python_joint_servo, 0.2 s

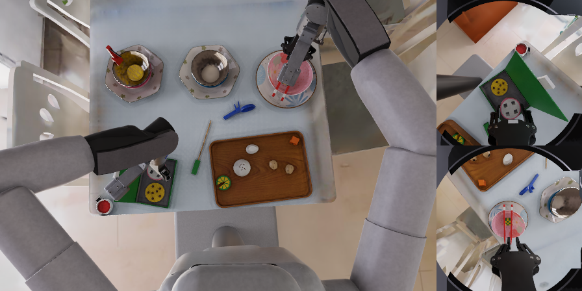R joints 101 17 -130 -41 24 -44 72, 568 -206 177, 0 1 -100, 50 86 1, 15. L joints -102 35 135 -105 51 -61 -31, 287 209 54, -17 18 -97, 73 68 0, 59. Camera 201 25 1012, 15 -1 -99, -6 -100 0
right.servo_j([1.763, 0.301, -2.268, -0.716, 0.417, -0.761, 1.251])
right.gripper.move(0.015)
left.servo_j([-1.776, 0.609, 2.355, -1.825, 0.884, -1.073, -0.533])
left.gripper.move(0.059)

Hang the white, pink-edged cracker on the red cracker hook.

left.servo_j([-1.930, 0.706, 2.338, -1.893, 0.836, -1.117, -0.538])
left.gripper.move(0.017)
